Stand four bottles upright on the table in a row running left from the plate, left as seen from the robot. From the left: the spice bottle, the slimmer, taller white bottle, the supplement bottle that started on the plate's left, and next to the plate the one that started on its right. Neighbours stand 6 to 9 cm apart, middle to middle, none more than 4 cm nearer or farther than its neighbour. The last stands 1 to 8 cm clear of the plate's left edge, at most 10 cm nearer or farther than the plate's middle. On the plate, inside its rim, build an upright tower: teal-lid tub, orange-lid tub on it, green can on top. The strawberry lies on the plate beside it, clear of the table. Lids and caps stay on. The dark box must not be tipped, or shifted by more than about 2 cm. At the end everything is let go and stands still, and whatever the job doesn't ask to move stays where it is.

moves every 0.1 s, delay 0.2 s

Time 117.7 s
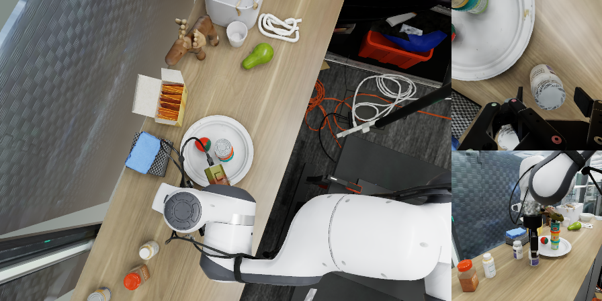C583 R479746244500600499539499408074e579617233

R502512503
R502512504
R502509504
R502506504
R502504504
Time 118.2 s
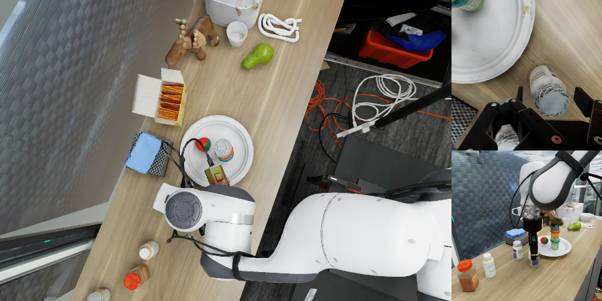C583 R479749243500600498539499408074e578618233

R502502504
R502502504
R502501503
R501501502
hold
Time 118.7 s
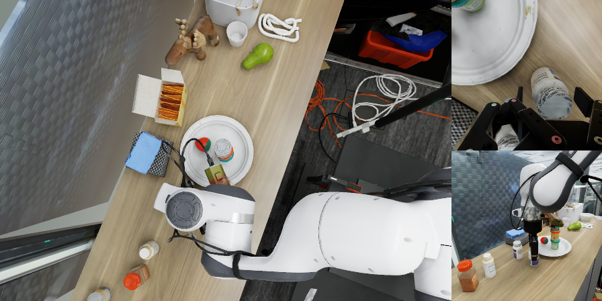C583 R479750244500600499540500408074e577619233

hold
hold
hold
hold
hold
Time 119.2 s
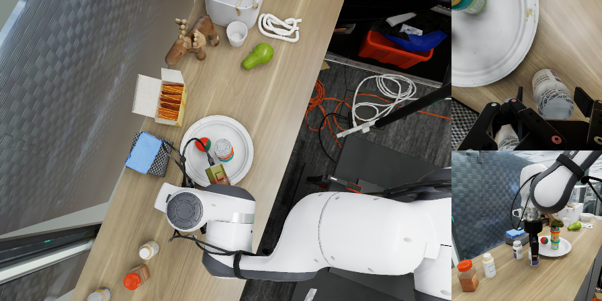C583 R479750245500600500539500408074e577619233

hold
hold
R500500500499500499460
R500499500499500499460
R500500499499500499460
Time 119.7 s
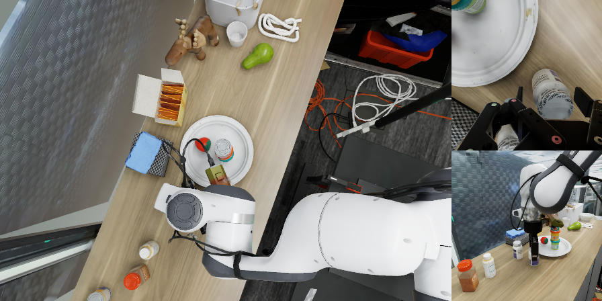C583 R479750244500600500539500408073e577619233

R500500499499500499460
R500499499499500499460
R500499499499500499460
R500497499499500499460
R500494499499500499460
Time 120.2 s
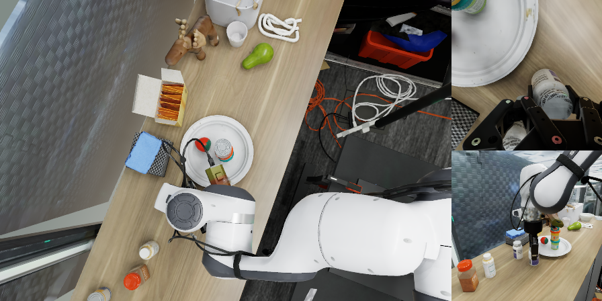C583 R479750245500600500539500408050e577619233

R499486497
R498477496
R494468488499497499490
R491460480499495500490
R485459471499492500490
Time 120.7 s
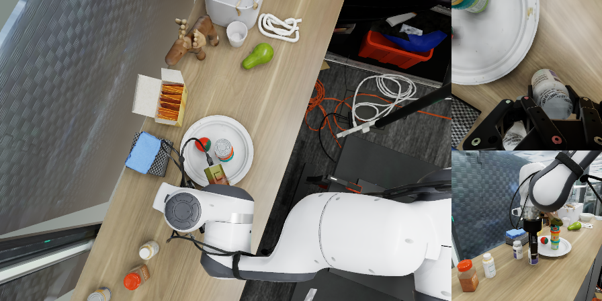C583 R478749245500600501539500408050e577618233

R480462466499491499490
R473471467499489499490
R467479471499489499490
R460491478499488499490
R455501483500488498490
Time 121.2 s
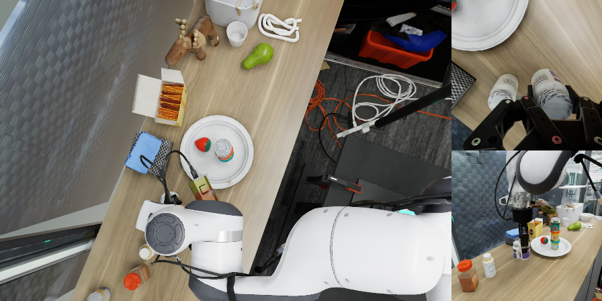C583 R471736235499600500546501411050e578618230

R464506491500491498490
R466514498500492498490
R470516503500492498490
R471516505501493498490
R478511504501494499490
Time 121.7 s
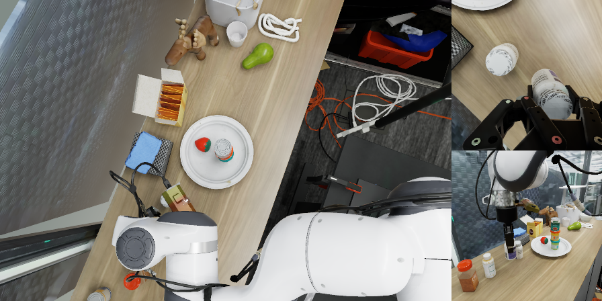C583 R459737229499600499555500417050e570624230

R483511503501495499490
R488510502501496499490
R490509502501496499490
R491509502501496499490
R492508502500496499490
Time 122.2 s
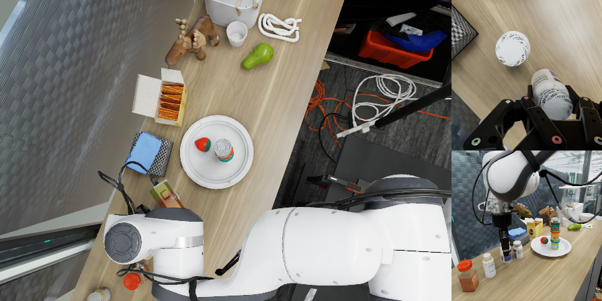C583 R453742230500600499558500419050e564630231

R493506502500496499490
R494506502501497500490
R495506502
R496505502
R495503502
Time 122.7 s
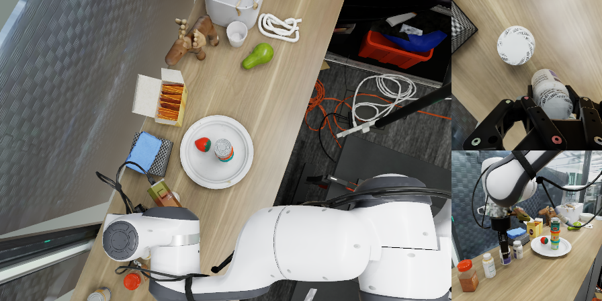C583 R452746231501600499560499420050e562633232

R494501502
R494499502
R494499502
R495499502
R495499502
R495499501
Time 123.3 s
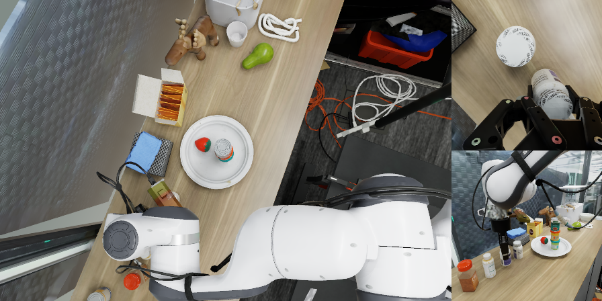C583 R452747231501600499560499420050e561633232

R496500500
R498500500
hold
hold
hold
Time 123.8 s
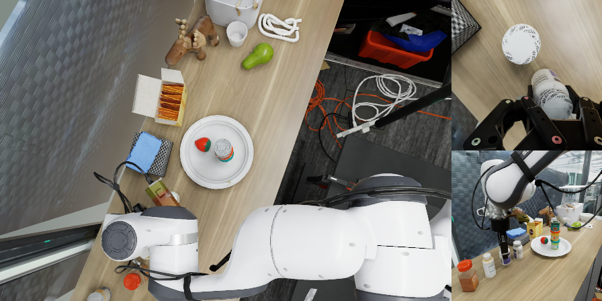C583 R451747232500600500561500421050e561634232

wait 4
R500503500
R500506500
R500509500
R501509500
R501509500
R501509500
R501507501
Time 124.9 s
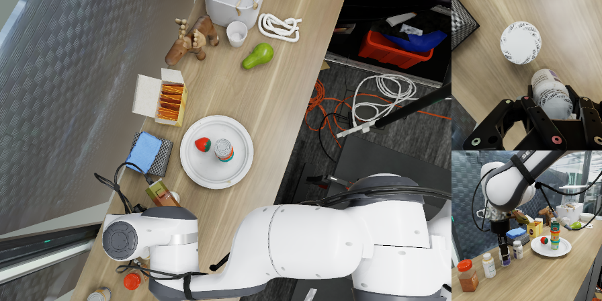C583 R450749231500600500562500421050e560635232

R501504501
R501502501
hold
hold
hold
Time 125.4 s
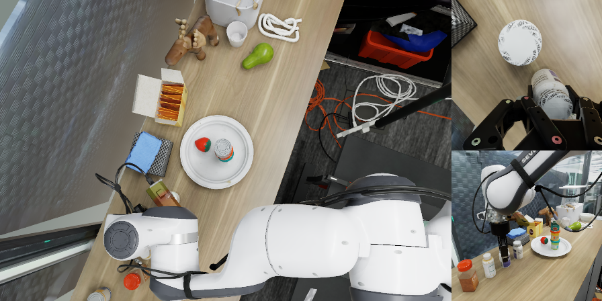C583 R450750231500600500562500421050e560635232

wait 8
R501501501500500500525
R501501501500500500525
R502501500500500499525
R501501500500500499517
R501496499500500500509
R500492499
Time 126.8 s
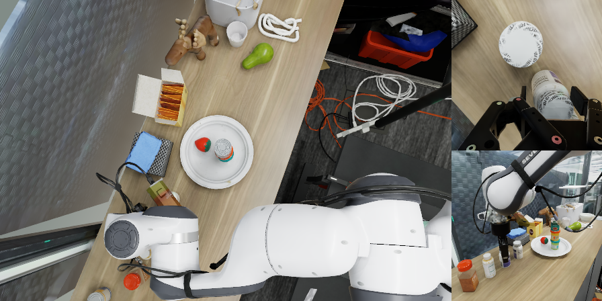C583 R451751231500600500562500421070e560635232

R500483499
R500474499
R501460499
R502449499
R505443498
R506440497499500497500
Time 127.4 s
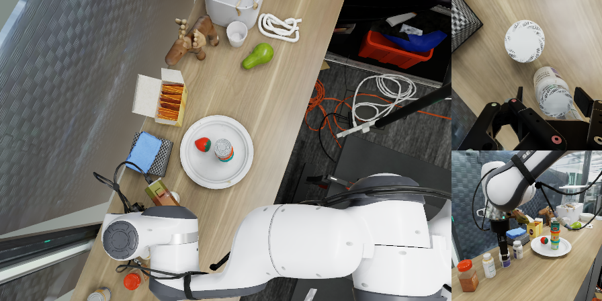C583 R449746232498600501562502421074e561634232

R507448496498500497500
R507457495498500497500
R507473495497500497500
R507484494497500496500
R506491493497500496500
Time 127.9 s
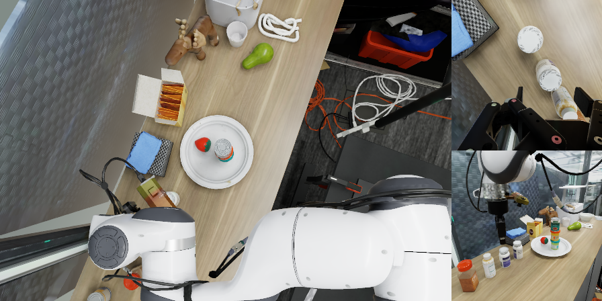C583 R449729233497600503561504421074e566628231

R506493493497500497500
R504493493496500497500
R504493493496500497500
R503493494497500498500
R501495496
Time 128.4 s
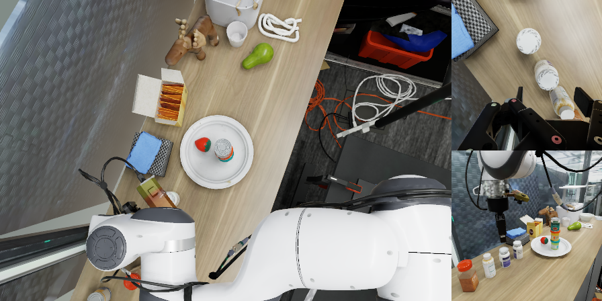C583 R450728233499600502561502421074e566628231

R501497498
hold
hold
hold
hold
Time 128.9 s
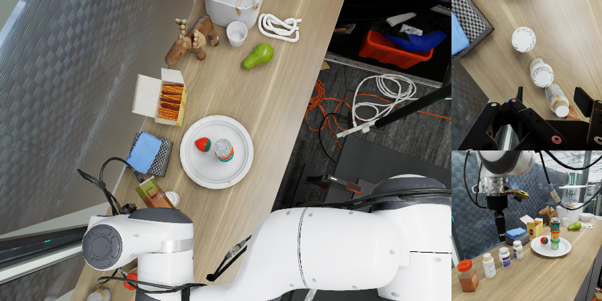C583 R450726231500600500561500421074e566628231

hold
hold
hold
hold
hold
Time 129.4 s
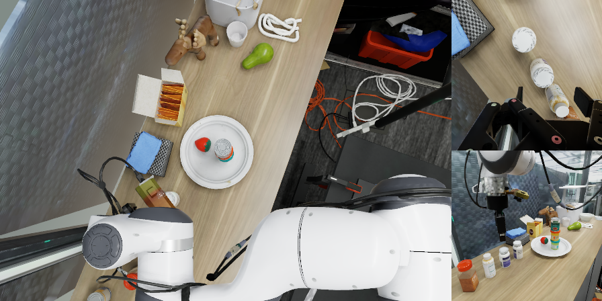C583 R450726231500600500561500421074e566628231

hold
hold
hold
hold
hold
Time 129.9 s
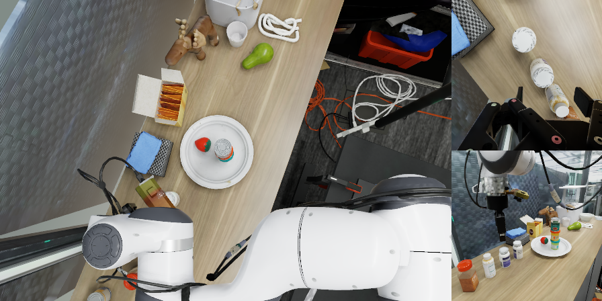C583 R450726231500600500561500421074e566628231

hold
hold
hold
hold
hold
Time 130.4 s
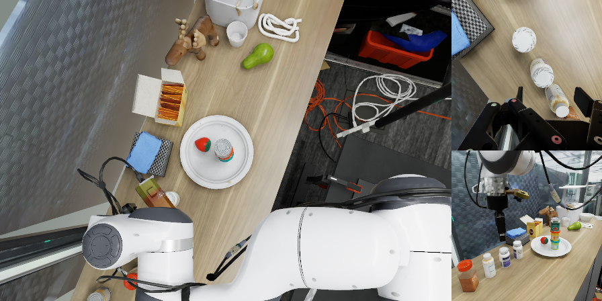C583 R450726231500600500561500421074e566628231

done
